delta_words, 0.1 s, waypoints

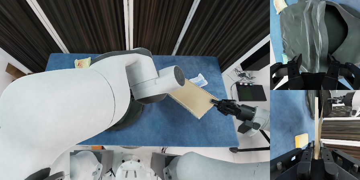R 402 678 208, -83 30 47, -24 -95 19, 12. L -25 686 248, -54 83 10, 82 55 -15, 54. Camera 844, 2 93 37, 100 -2 0

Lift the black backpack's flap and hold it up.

R left 53 up 7 away 31 tipnear 2 ccw 11 tipright 1 close 12 L left 29 up 23 away 5 tipnear 1 tipright 8 open 1
